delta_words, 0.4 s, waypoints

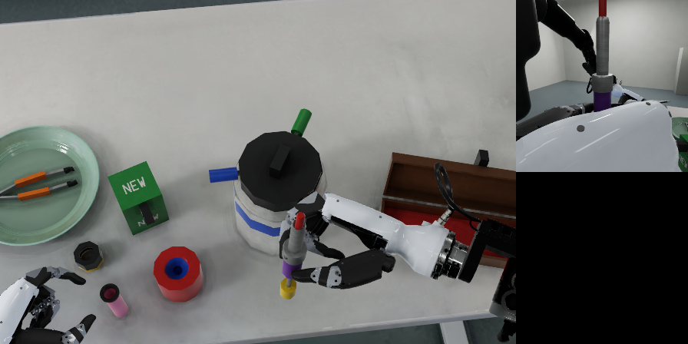R 32 659 237, -89 -9 -45, -45 -1 89, 17, tips -26 119 184, -32 163 205, -38 125 157, -59 130 148, -79 136 140. L -220 804 240, 86 38 33, -36 0 93, 44, tips 9 110 196, 11 186 203, 23 127 151, 45 133 145, 66 138 140. Camera 888, 0 88 47, 100 0 0

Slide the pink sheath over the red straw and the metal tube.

R right 0 tipaway 0 close 16t500500500i500500500 L left 1 down 3 near 2 tipaway 0 open 6t500500500i500500500
